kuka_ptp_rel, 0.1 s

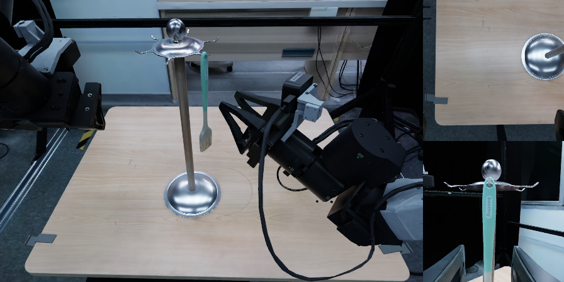R joints 53 102 54 68 0 0, 306 96 323, 57 75 35, 80 -61 0, 38. L joints 14 76 97 -83 6 11, 274 356 309, 48 0 -88, 0 -100 0, 98. Camera -41 118 557, 74 4 -67, 3 -100 -2

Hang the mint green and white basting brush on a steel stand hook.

R: PTP_REL {A1 0.00, A2 -0.69, A3 -0.78, A4 0.02, A5 0.00, A6 0.01}
R: GRIP(38.3)
